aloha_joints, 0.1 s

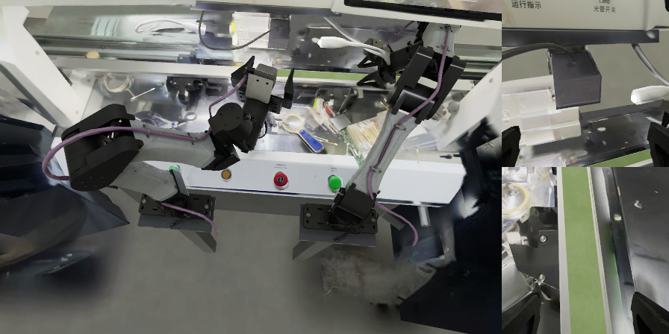R joints -23 139 125 -90 -44 -116, 435 -288 128, 11 71 -70, 99 -8 7, 62. L joints -61 72 24 67 -44 14, 262 -7 317, 94 -27 23, -28 -96 -1, 90. Camera -204 0 826, 39 3 -92, 9 -100 0
[-1.073, 1.263, 0.419, 1.163, -0.764, 0.240, 1.00, -0.403, 2.430, 2.178, -1.572, -0.769, -2.028, 0.69]

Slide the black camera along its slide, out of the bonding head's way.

[-1.076, 1.267, 0.418, 1.171, -0.768, 0.242, 1.00, -0.408, 2.407, 2.184, -1.570, -0.800, -2.009, 0.70]
